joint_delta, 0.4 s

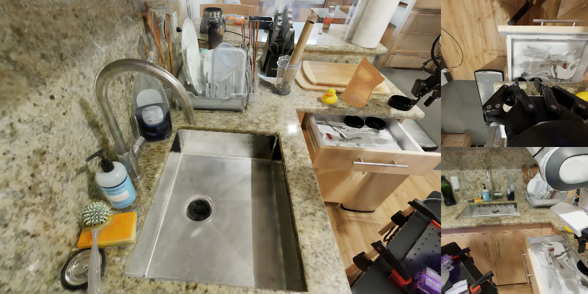R joints -23 12 -24 -125 9 142 -14, 400 -421 260, 7 -7 -99, 64 76 -1, 48. Camera 264 627 680, 59 -43 -68, -58 -82 2

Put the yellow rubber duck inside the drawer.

R599393541381411545705518
